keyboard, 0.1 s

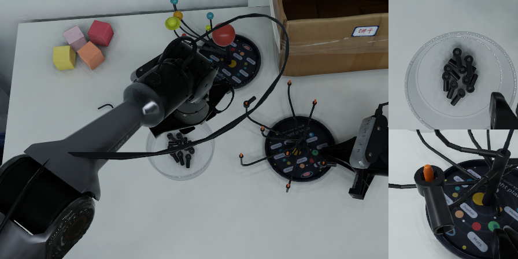R 144 868 332, -79 52 33, 38 0 92, 0. L -88 799 374, -6 99 14, 85 -2 53, 14. Camera 884, -10 91 41, 99 11 0

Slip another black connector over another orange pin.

L> a3 f7 w1 q2 x1
